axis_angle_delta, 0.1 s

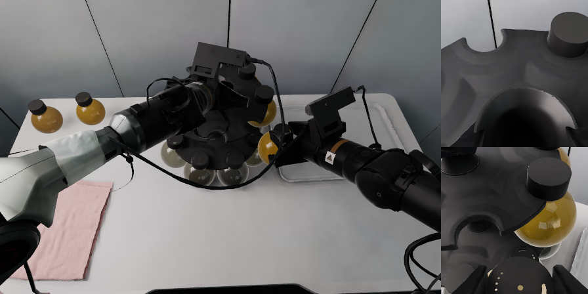R 330 -131 238, 74 40 -54, 47 -88 -1, 41. L 440 5 251, 77 -25 -58, -31 -95 0, 38. Camera 1 16 687, 55 -3 -84, -3 -100 2

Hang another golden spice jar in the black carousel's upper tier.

right position: -0.2 1.0 0.6; rotation: -0.05 -0.08 1.00 1.5; gripper: 3.6
left position: 0.0 0.0 0.0; rotation: -0.87 0.39 0.30 0.1; gripper: 3.6
